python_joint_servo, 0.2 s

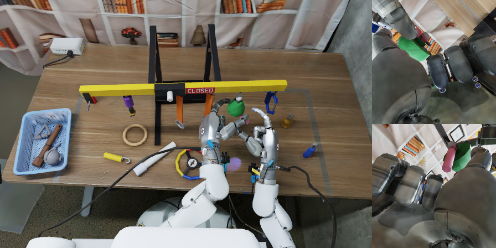R joints -81 -16 -3 -99 -25 34 -35, 469 -193 227, 75 66 -3, -64 71 -28, 71, tips -64 -119 238, -63 -203 236, -27 -142 137, -6 -144 132, 16 -145 128. L joints 62 -3 50 -107 24 32 43, 496 -164 236, 57 -79 -21, 78 61 -17, 74, tips -58 127 228, -58 215 228, -21 153 128, -1 156 123, 20 157 118. Camera 0 -1 1015, 50 1 -87, 2 -100 0
right.servo_j([-1.419, -0.282, -0.044, -1.720, -0.442, 0.602, -0.615])
right.gripper.move(0.071)
right.move_thumb(-0.064, -0.119, 0.238)
right.move_index(-0.063, -0.203, 0.236)
right.move_middle(-0.027, -0.142, 0.137)
right.move_ring(-0.006, -0.144, 0.132)
right.move_little(0.016, -0.145, 0.128)
left.servo_j([1.075, -0.045, 0.881, -1.873, 0.413, 0.551, 0.758])
left.gripper.move(0.074)
left.move_thumb(-0.058, 0.127, 0.228)
left.move_index(-0.058, 0.215, 0.228)
left.move_middle(-0.021, 0.153, 0.128)
left.move_ring(-0.001, 0.156, 0.123)
left.move_little(0.020, 0.157, 0.118)

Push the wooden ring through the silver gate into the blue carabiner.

right.gripper.move(0.074)
right.move_thumb(-0.064, -0.120, 0.238)
left.gripper.move(0.077)
left.move_index(-0.058, 0.214, 0.228)
left.move_middle(-0.021, 0.153, 0.127)
